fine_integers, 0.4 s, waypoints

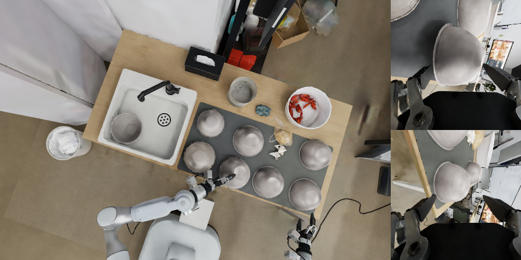R 492 -504 108, 83 -11 -54, 54 -6 84, 101. L 569 -81 71, 54 -66 -53, 34 -41 85, 101. Camera 649 139 1324, 8 2 -100, 29 -96 1
49249,-50389,10771,16977,14984,8059,10140,56904,-8091,7107,20271,7287,3999,10059

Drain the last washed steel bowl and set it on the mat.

49253,-50391,10777,16977,14994,8055,10129,55136,-5676,9230,20462,7281,4063,10140
